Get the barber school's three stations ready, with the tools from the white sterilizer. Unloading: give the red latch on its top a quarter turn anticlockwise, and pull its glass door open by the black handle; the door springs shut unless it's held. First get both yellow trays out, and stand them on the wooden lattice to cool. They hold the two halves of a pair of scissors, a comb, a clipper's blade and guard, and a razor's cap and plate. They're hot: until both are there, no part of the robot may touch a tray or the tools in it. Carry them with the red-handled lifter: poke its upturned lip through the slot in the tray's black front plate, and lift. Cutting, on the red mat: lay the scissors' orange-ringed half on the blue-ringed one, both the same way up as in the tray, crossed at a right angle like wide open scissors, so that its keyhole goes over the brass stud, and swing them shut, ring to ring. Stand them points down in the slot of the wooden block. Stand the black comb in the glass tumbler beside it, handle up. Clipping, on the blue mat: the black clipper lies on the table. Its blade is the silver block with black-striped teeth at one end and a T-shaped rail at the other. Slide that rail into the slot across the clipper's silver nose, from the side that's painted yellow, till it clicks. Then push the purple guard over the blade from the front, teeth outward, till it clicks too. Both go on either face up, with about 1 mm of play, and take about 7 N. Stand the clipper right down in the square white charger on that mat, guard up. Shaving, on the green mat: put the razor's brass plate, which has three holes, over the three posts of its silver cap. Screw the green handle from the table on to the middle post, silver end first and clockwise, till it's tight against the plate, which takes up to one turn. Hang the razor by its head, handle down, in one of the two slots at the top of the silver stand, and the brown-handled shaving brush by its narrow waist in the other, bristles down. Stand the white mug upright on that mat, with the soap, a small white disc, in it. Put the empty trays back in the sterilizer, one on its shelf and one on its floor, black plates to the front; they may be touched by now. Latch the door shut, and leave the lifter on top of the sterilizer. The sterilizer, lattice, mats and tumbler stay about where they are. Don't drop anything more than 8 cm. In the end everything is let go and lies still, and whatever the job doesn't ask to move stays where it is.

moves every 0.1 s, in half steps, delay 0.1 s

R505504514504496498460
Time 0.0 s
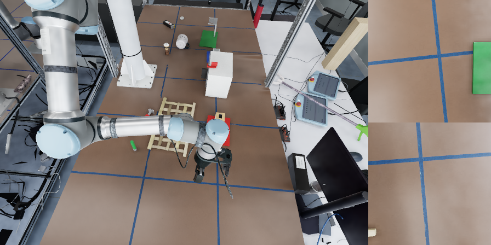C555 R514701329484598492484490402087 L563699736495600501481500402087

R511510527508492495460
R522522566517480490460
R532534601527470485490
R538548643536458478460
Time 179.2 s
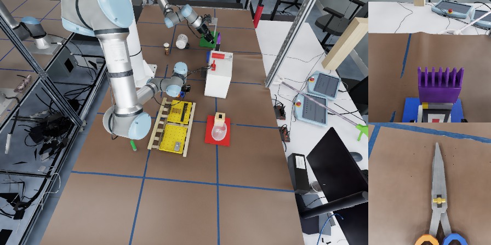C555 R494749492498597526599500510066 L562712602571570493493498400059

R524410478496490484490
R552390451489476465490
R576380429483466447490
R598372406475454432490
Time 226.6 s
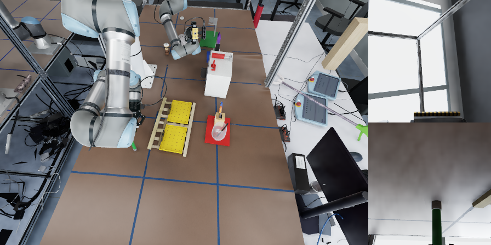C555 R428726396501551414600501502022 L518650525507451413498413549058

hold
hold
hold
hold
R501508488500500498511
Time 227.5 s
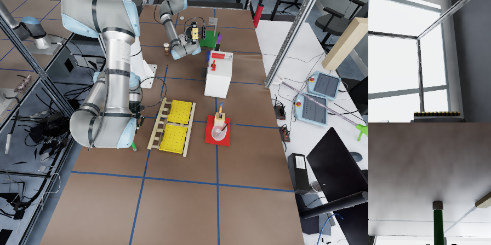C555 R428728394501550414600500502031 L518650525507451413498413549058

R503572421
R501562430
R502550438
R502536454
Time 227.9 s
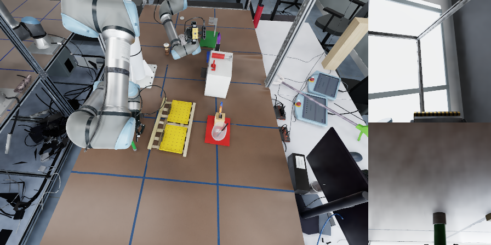C555 R428737385502550414600501503033 L518650525507451413498413549058

R503526464
R502518476
R502514482
R501510488
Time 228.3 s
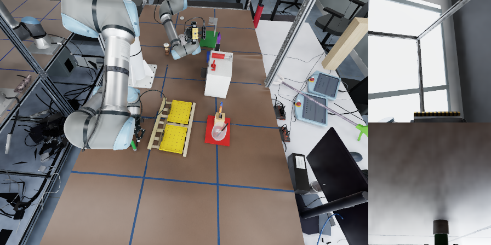C555 R428740380503550414600501503033 L518650525507451413498413549058

R501506494
R502504496
hold
hold
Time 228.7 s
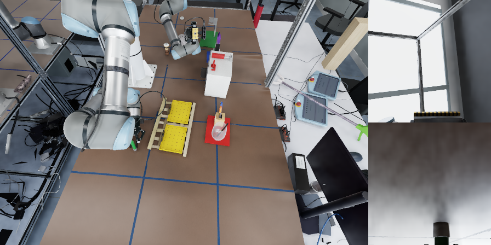C555 R428741379503550414600501503033 L518650525507451413498413549058

hold
R502500500500498500467
R502500500500498500467
R500500500500498500467
hold
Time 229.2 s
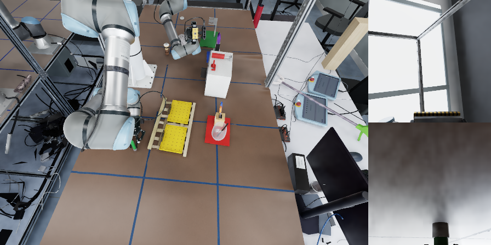C555 R428741379503550414600501504028 L518650525507451413498413549058

R498500502500500500477
R500500502500500500481
R500500502500500500482
R500484502500500500482
R500468502
R517438514502496498490
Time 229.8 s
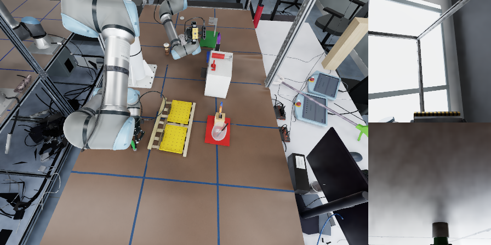C555 R428740379503550414600501504018 L518650525507451413498413549058

R535412525506492495490
R571400552509484491490
R601394573515476487490
R629392592519470484490
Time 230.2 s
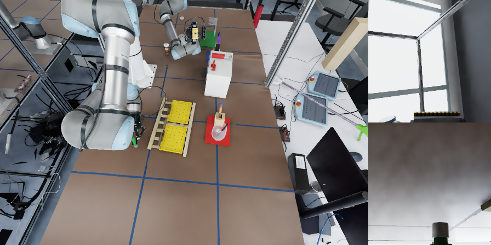C555 R432732382507552415600499507018 L518650525507451413498413549058

R649390604522466482490
R658388616524464480490
R662386623524462478490
R663384627526460477490
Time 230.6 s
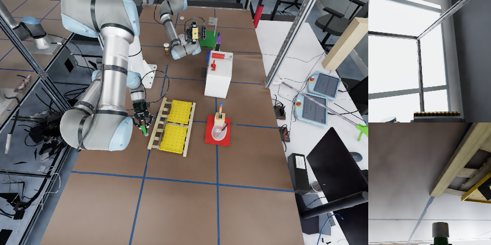C555 R451718395524558422597489522018 L518650525507451413498413549058

R661382631526458475490
R656380636528456475490
R652378640528454475490
R646378645530452473490
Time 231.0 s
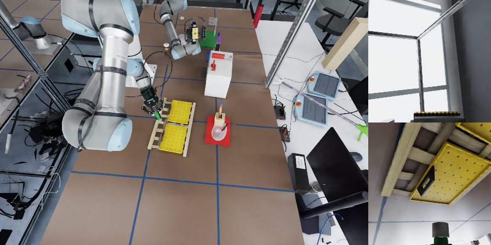C555 R468706409540563433591478535018 L518650525507451413498413549058

R645376649530450473490
R639376654531450471490
R635374656531448471490
R630372660533448471490
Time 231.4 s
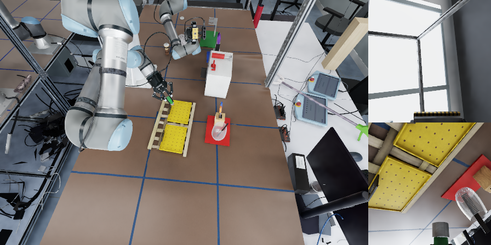C555 R485692426559564451580464549018 L518650525507451413498413549058

R626372663533446471490
R620370665533446469490
R616368668535444469490
R611368670535444467490
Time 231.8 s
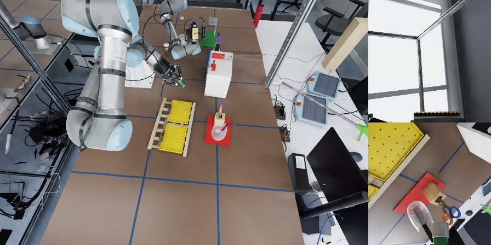C555 R501677446575562475562448559018 L518650525507451413498413549058

R605368673537442464490
R591368678537440464490
R582368683539438462490
R562372687541436462490
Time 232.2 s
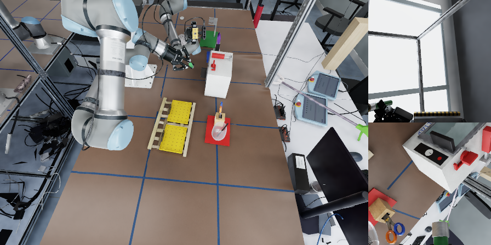C555 R513662467585553504540432562018 L518651525507451413498413549058

R544374691540434460490
R529386676539438462490
R515400661535444467490
R506428630526458473490
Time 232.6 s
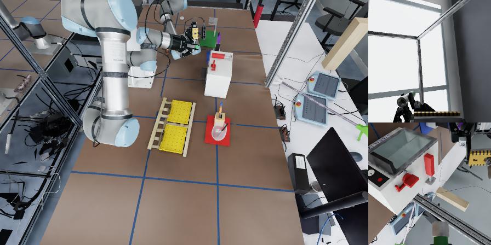C555 R520648489587537534513418556018 L518651525507451413498413549058

R500454606518468480490
R497476579511480487490
R498492558507488493490
R498500540504494498490
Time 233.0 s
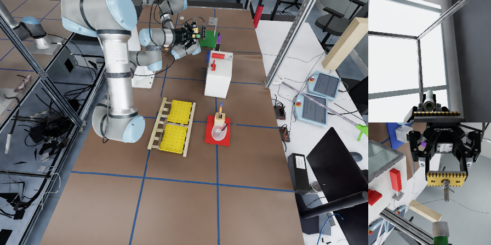C555 R520642503583525549497413549018 L518651525507451413498413549058

R497504528
R498504518
R497502512
R499502508
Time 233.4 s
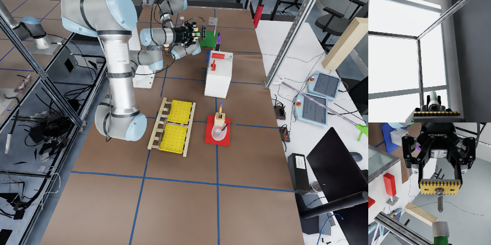C555 R520642507583524551495412548018 L518651525507451413498413549058

R499502506
hold
hold
hold
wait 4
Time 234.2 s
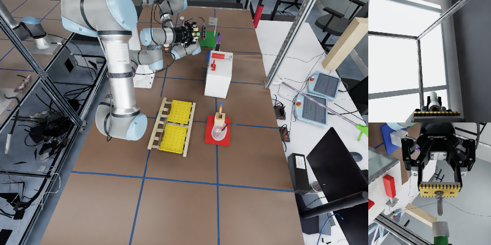C555 R520642508582524551495412548018 L518651525507451413498413549058

hold
R500502504502498500490
R501504510504494502490
R502508516504494502490
R500510522504496502490
R500512526
R499514530
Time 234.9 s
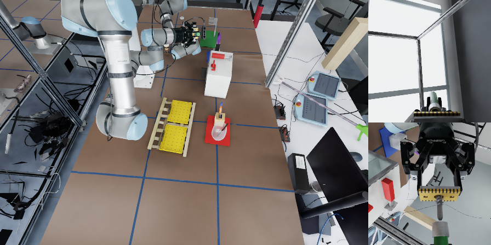C555 R520643510581524553495412547018 L518651525507451413498413549058

R497516532
R497516532
R499514528
R498514524
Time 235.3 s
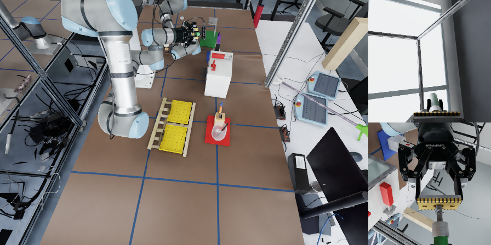C555 R520645513581524553495412546018 L518650525507451413498413549058

R498510520
R498508516
R497506512
R499504508
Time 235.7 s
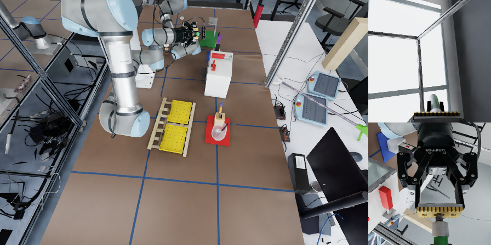C555 R520646516581524553495412546018 L518651525507451413498413549058

R498502504
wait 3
L500500500501496492490
L500500500502490482490
L500500500504476455490
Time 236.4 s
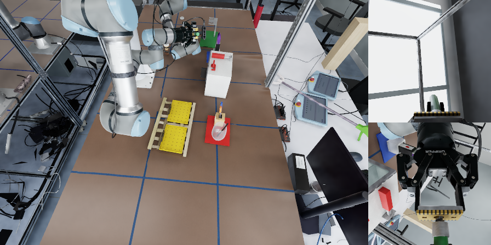C555 R520647516581523553495412546018 L518651525507451413496413549058

R498502502 L500500502508462431490
L500498502509448405490
L498498502511438386490
R498502504 L500498500510432374490
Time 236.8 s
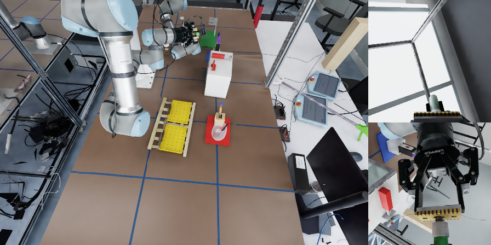C555 R520647516581523553495411546018 L518651525507451413469416544058

L500498500512428368490
R500502504 L500498500511426364490
R498502504 L500498500511424362490
R498502504 L500498500511424362490
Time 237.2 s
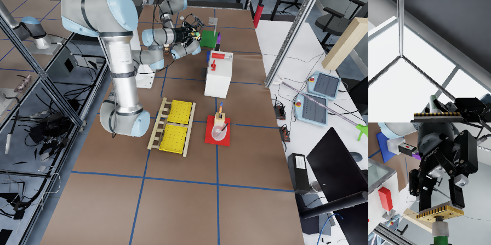C555 R520647516581523553495412546018 L518651525507452413420445524058

R498502504 L500498500511424362490
R498502504 L498498500511424362490
R498502504 L498498500511424362490
R498502504 L498498500511424362490
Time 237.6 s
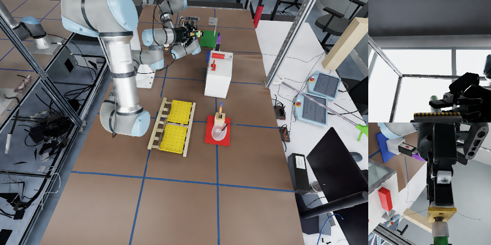C555 R520647516581523553495411546018 L518651525507452412400499493058

R498502504 L498500498511424362490
R498502504 L498500498511424362490
R498504504 L498500498511424362490
R498504504 L498500498511424362490
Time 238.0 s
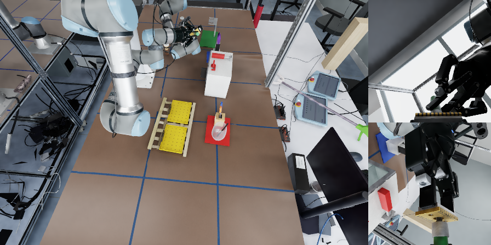C555 R520647517581523553495411546018 L518651525507452412423553465058

R498504504 L500500498511424362490
R498502504 L500500498511424362490
R498502504 L500498498511424362490
R498502504 L500498498511424360490
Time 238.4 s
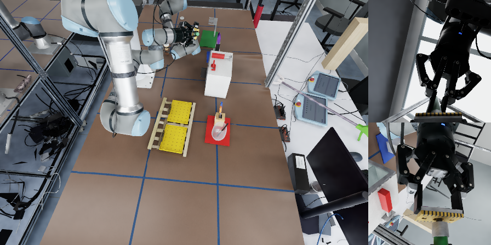C555 R520647517581523553495411546018 L518651525507452412477585452058

R498502504 L500498498511424360490
R498502504 L500498498511424360490
R498502502 L500498498511424362490
R498502502 L502498498511424362490
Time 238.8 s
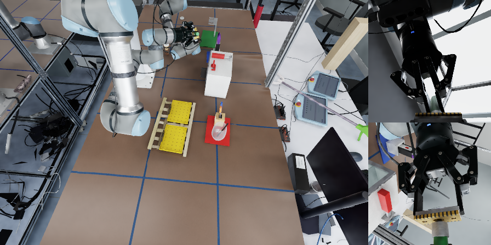C555 R520647517581523553495411546018 L518651525508452412542581459058

R500502502 L502498498511424362490
L502498498511424362490
L502498498513424360490
L502498498513424360490
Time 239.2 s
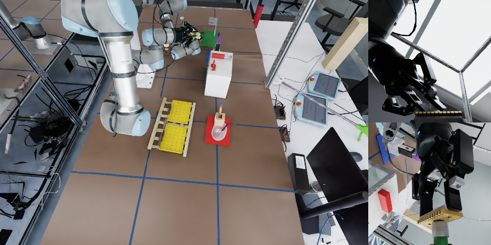C555 R520647517581523553495411546018 L518651525508452413592537488058

L502498498513424360490
L502498500511424360490
L502498500511424360490
L500496500511424360490
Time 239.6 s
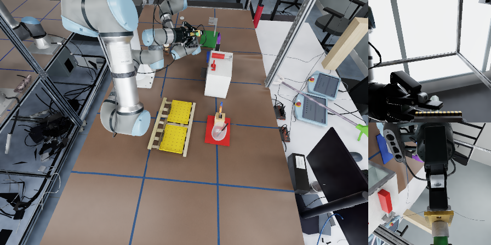C555 R520648518581523553495411546018 L518651525508452413598487516058

L500496500511424360490
L500496500511424362490
L500496500511424362490
L500496500511424362490
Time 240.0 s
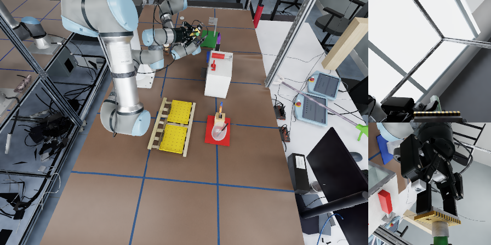C555 R520648518581524554495412546018 L518651525508452413565436541058

L500496500511424360490
L500498502511426366490
L500498502512430370490
L500498502509438387490
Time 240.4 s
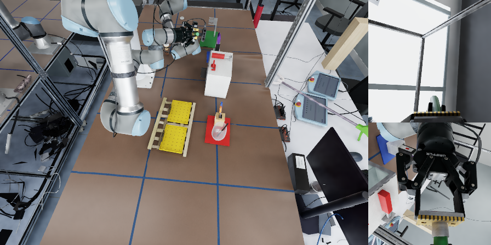C555 R520648518581524554495411546018 L518651525507451413498413549058

L500498502509446403490
L500498502507458423490
L500498502504468441490
L500498502504478457490
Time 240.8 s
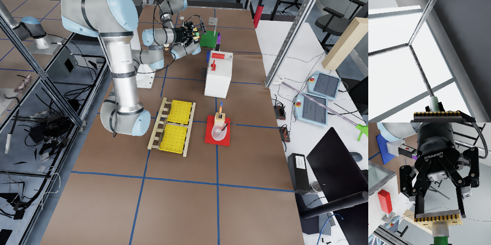C555 R520648518581524554495411546019 L518651525507452413459419542058

L500500502503484470490
L500500502502488480490
L500500502500492484490
L500500502501494490490
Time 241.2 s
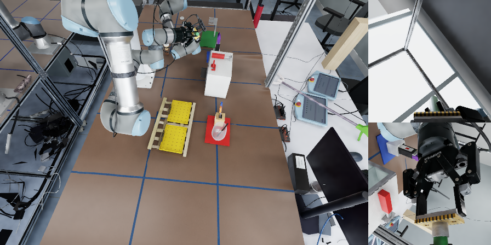C555 R520648518581524553495411546019 L518651525507452413444425537058

L500500502499496494490
hold
hold
hold
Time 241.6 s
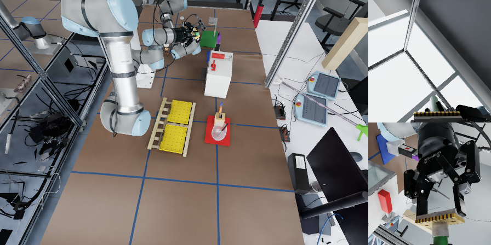C555 R520648518581524553495411546019 L518651525507452413441427535058

hold
hold
R498500500500500500514
R498500500500500500514
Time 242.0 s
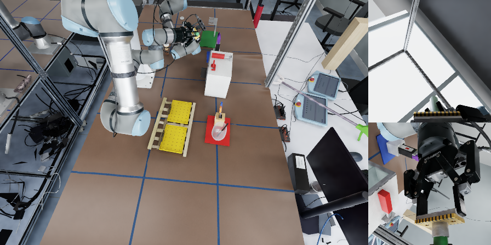C555 R520648518581524553495411546019 L518651525507452413441427535058

R498500500500500500514
R498500500500500500514
R487498493500500500513
R477496488
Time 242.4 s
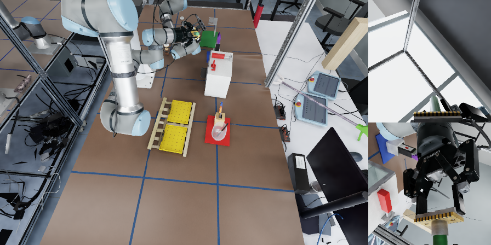C555 R520647517581523553495411546033 L518651525507451413441427535058

R460492476
R447486467
R444486465 L501506514506502501490
R447486467 L505510528510502503490
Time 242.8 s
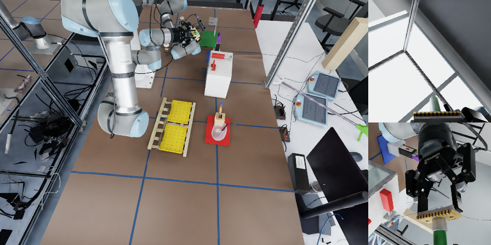C555 R516646515581523553495411546033 L518651525507451413441427536058

R457490474 L513524569525502508490
R468492481 L522534604537504513490
R477494486 L532550646550504519490
R481496490 L537560675560504522490
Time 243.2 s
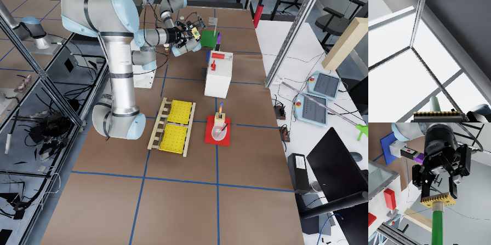C555 R510645511581523553495411546033 L519653532507459409443423530058

R487498493 L541566695567502526490
R492500497 L542570707571502527490
R496500498 L542572713573500527490
L543574717573500529490
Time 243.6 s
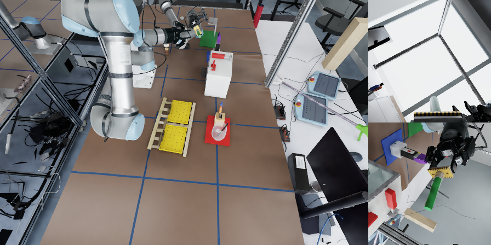C555 R509644510581523553495411546033 L524662554509486401452413508057

L543574719573498529490
L543574721573496529490
L543574721573494529490
L543572721573492527490
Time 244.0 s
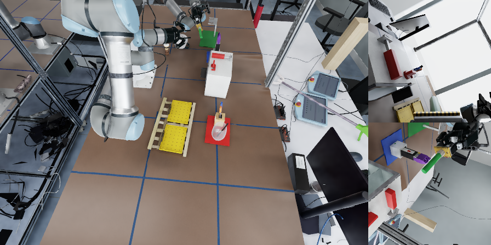C555 R509644510581523553495411546033 L530672583509521403463410477058

L541572721573490527490
L541572723573490527490
L541572723573488525490
L541570723573488525490
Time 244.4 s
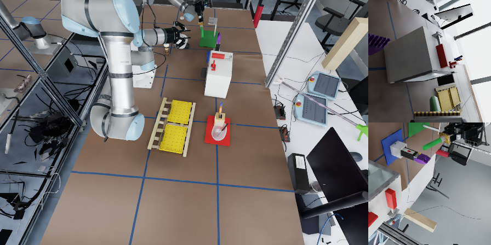C555 R509644510581523553495411546033 L535680606508547412472417452058

L539570723573486523490
L539570723573484523490
L539568721573484523490
L537568721572482521490
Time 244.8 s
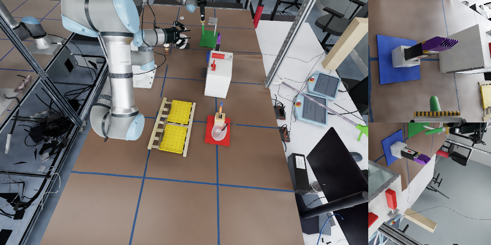C555 R508644510581523553495411546033 L540690633508573432483434427058

L537568723572482519490
L535568724572480519490
L535566720572480517490
L533566716572480515490
